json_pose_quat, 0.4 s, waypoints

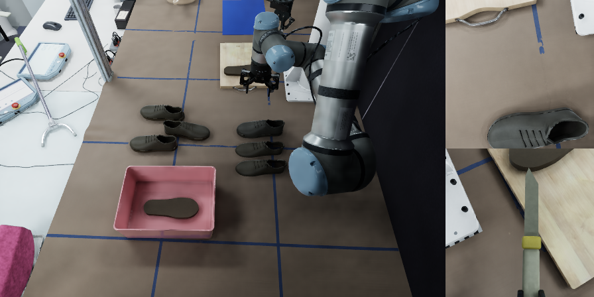R 153 -251 102, 12 23 -97, 88 -47 0, 17. L 278 265 184, 0 0 -100, -98 18 0, 82. Camera 382 1123 1031, 2 -57 -82, -100 -3 -1
{"right": {"position": [0.153, -0.251, 0.102], "rotation": [0.067, -0.849, -0.512, -0.110], "gripper": 0.017}, "left": {"position": [0.278, 0.265, 0.184], "rotation": [0.001, 0.642, -0.767, 0.000], "gripper": 0.082}}

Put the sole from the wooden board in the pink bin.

{"right": {"gripper": 0.000}, "left": {"position": [0.311, 0.178, 0.121], "rotation": [0.001, 0.830, -0.558, 0.001]}}
